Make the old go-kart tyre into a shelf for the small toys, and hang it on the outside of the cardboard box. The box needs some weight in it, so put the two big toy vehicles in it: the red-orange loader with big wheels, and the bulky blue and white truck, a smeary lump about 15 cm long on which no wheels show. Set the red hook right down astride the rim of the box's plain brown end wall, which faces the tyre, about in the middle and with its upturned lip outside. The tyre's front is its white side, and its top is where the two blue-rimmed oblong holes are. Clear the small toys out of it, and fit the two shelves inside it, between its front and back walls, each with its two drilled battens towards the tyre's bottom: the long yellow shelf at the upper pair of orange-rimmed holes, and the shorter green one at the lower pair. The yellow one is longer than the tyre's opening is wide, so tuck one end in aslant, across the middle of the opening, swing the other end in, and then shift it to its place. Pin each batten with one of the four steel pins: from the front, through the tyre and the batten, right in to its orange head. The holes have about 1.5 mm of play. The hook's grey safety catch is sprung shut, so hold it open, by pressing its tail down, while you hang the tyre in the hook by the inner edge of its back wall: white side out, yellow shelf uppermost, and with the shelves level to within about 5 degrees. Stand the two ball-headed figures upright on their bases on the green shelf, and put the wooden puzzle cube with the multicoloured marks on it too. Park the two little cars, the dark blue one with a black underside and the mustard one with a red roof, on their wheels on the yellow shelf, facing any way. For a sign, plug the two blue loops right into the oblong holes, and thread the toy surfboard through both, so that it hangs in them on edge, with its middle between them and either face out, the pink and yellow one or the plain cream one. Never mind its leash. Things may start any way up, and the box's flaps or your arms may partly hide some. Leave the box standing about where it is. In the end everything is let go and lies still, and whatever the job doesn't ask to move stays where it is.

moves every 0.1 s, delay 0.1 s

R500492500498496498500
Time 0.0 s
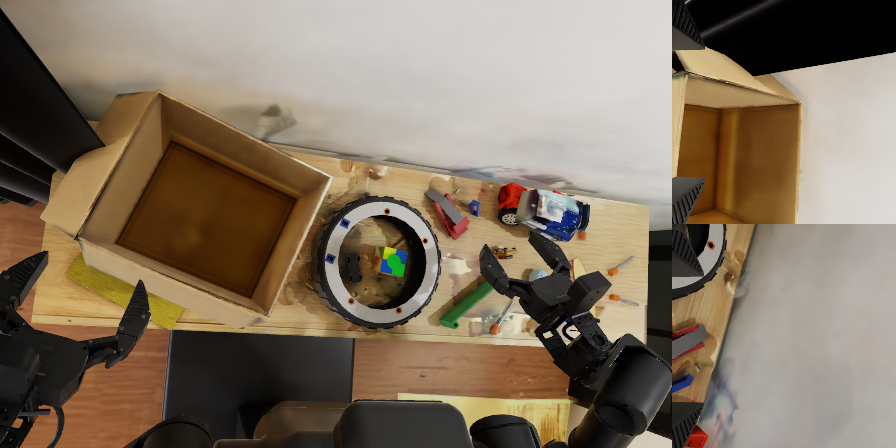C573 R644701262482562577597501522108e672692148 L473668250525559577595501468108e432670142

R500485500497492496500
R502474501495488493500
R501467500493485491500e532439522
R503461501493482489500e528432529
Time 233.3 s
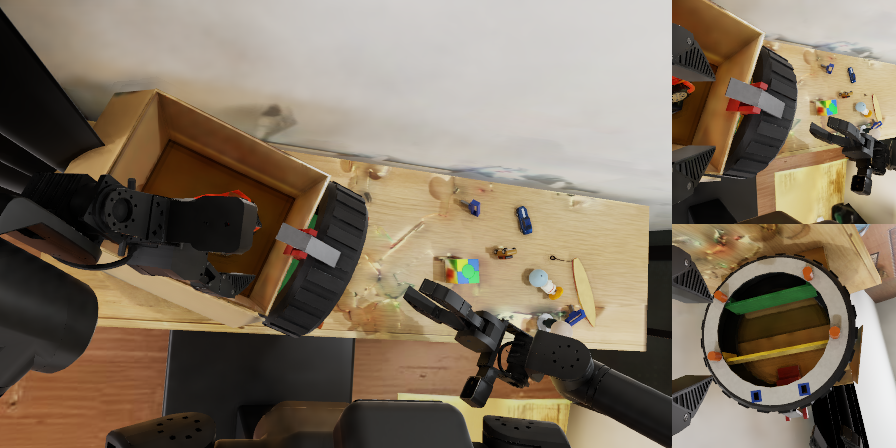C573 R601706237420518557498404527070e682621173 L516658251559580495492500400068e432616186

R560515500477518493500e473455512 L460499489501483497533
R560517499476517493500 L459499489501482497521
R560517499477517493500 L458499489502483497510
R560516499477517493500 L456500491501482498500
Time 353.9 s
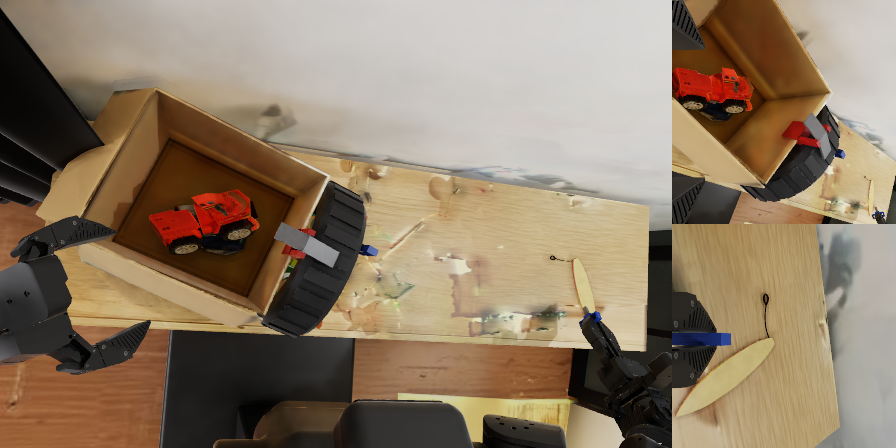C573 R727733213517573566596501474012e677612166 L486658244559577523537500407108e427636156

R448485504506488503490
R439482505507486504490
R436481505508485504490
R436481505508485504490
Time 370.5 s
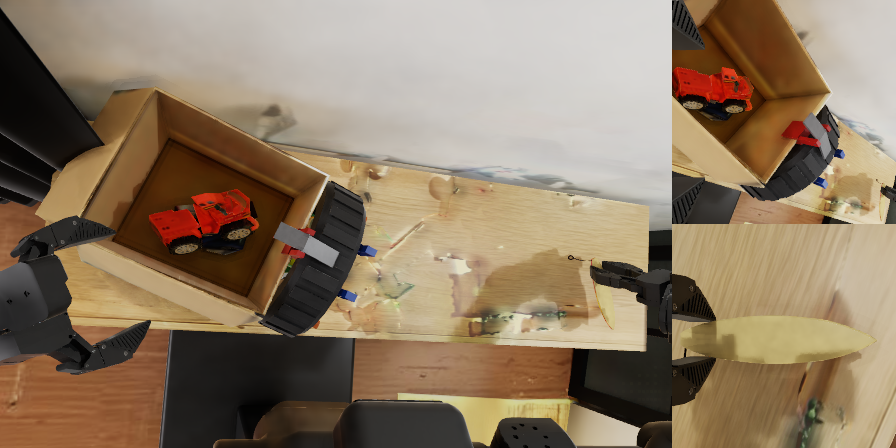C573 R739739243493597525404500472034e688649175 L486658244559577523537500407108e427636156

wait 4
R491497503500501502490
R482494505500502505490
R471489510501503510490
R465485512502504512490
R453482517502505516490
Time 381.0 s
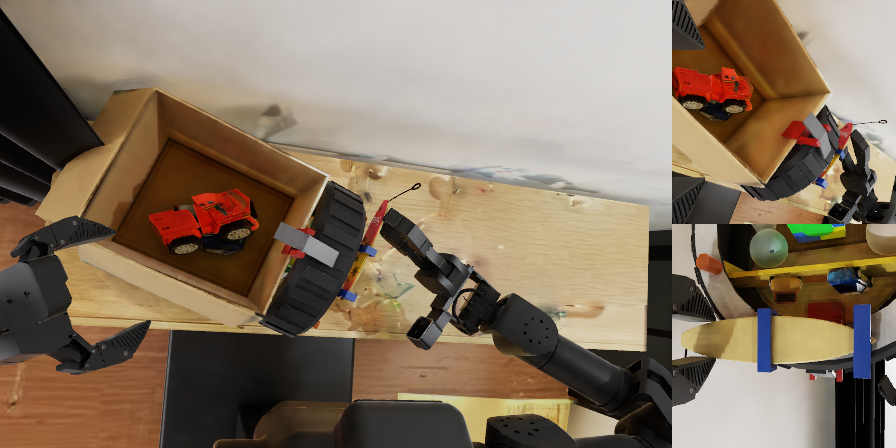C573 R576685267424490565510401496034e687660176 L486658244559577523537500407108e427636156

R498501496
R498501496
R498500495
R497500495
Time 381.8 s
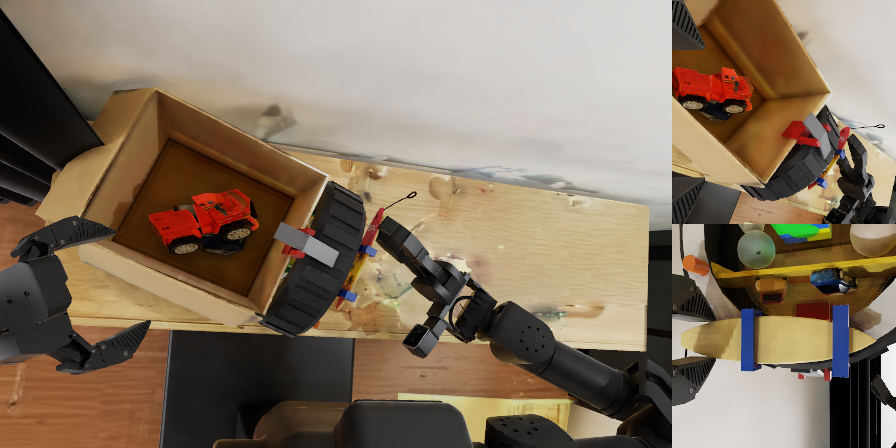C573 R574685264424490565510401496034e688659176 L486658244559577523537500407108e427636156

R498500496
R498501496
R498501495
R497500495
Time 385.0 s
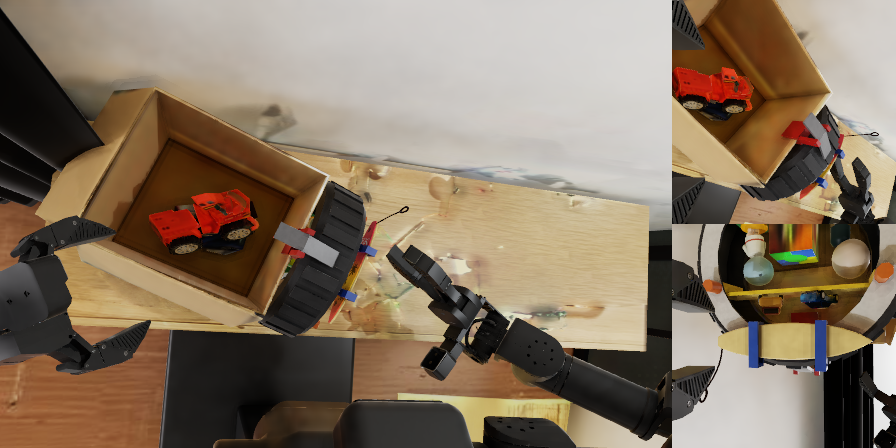C573 R586689253424489564511401495052e687641173 L486658244559577523537500407108e427636156

R529510489
R528511490
R517507495
R513505496e497489504
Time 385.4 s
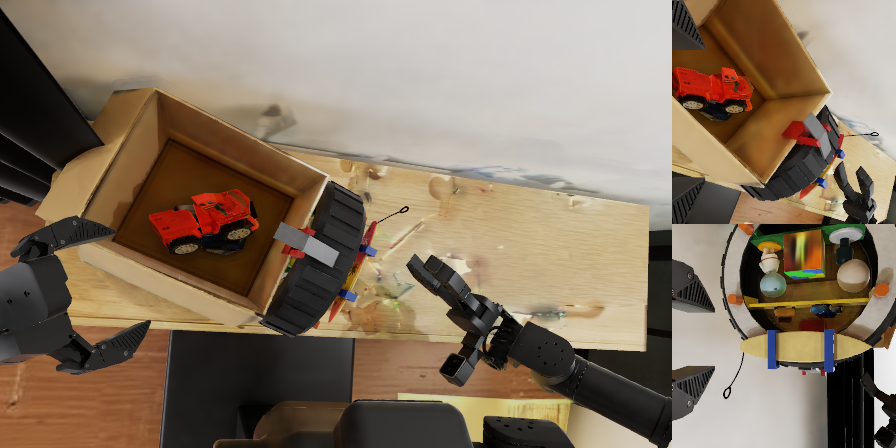C573 R596693249424490564510401496052e686634173 L486658244559577523537500407108e427636156

R514504494e497489505
R514506494
R511504496
R509503497
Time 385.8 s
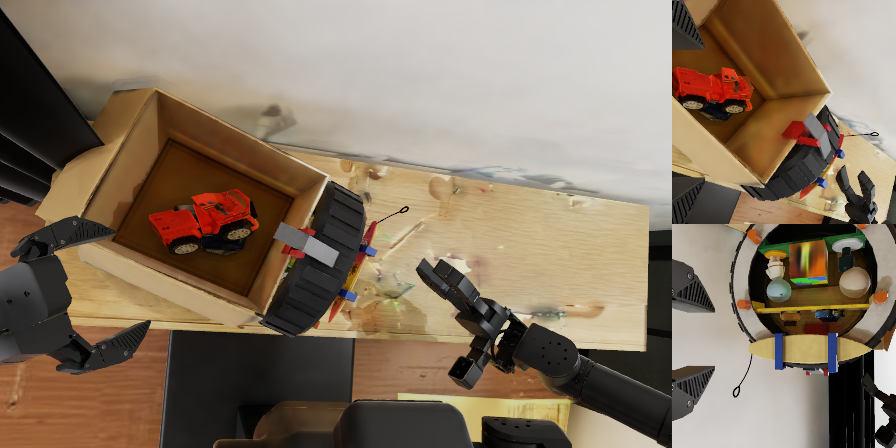C573 R602694247424490565510401496052e685631174 L486658244559577523537500407108e427636156

R507503497
R506502497
R505502498
R505502498
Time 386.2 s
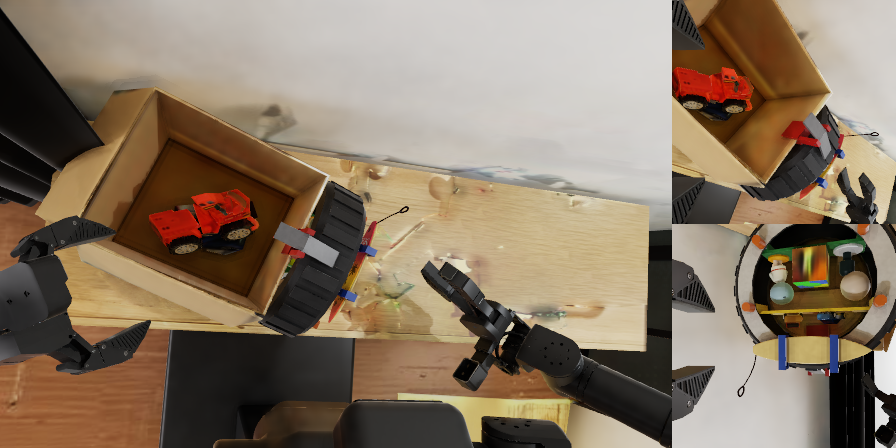C573 R604695246424490565510401496052e685630174 L486658244559577523537500407108e427636156

R505501498
R505501498
R503501499
hold
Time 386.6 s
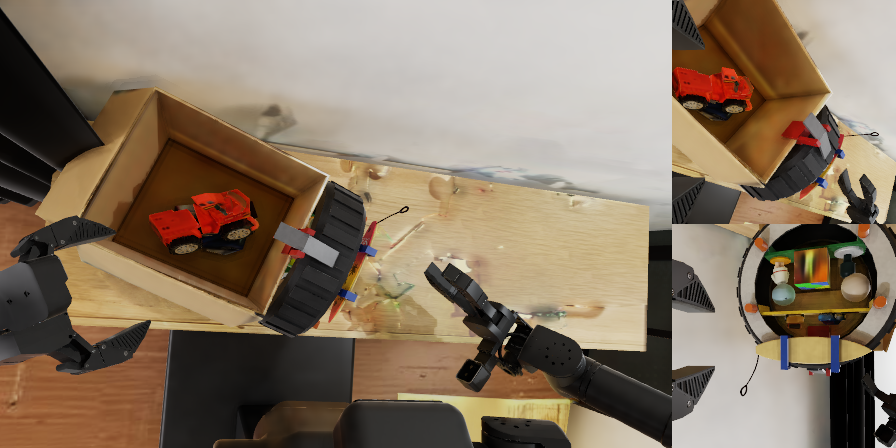C573 R606695245424490565510401496052e685629174 L486658244559577523537500407108e427636156

hold
hold
hold
hold
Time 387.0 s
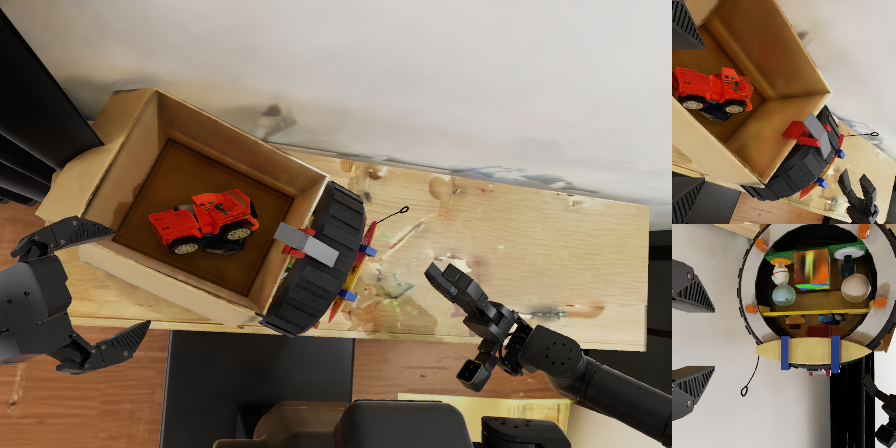C573 R606695245424490565510401496052e685629174 L486658244559577523537500407108e427636156

hold
hold
hold
hold
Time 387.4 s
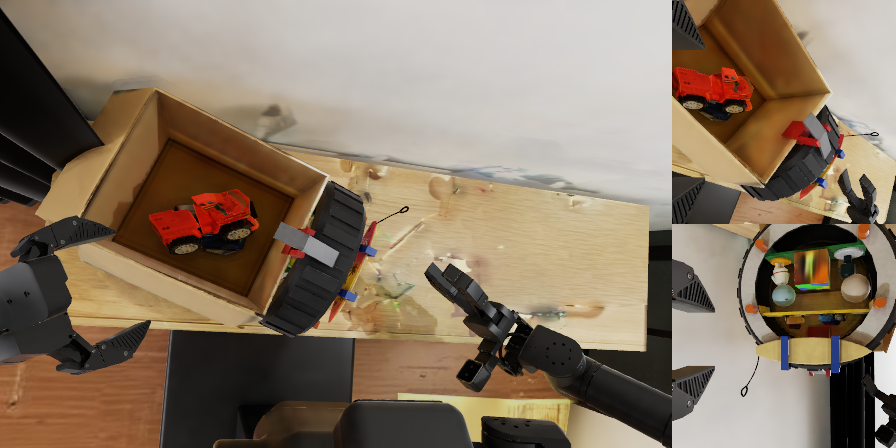C573 R606695245424490565510401496052e685629174 L486658244559577523537500407108e427636156

hold
hold
hold
hold
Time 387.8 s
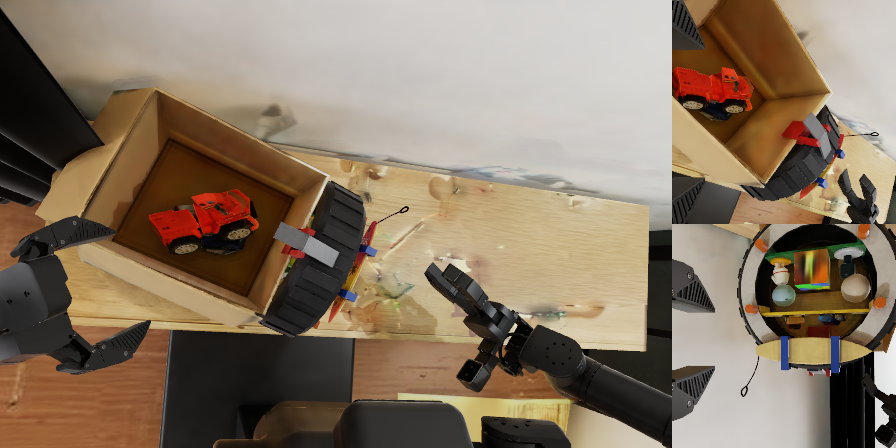C573 R606695245424490565510401496052e685629174 L486658244559577523537500407108e427636156

done
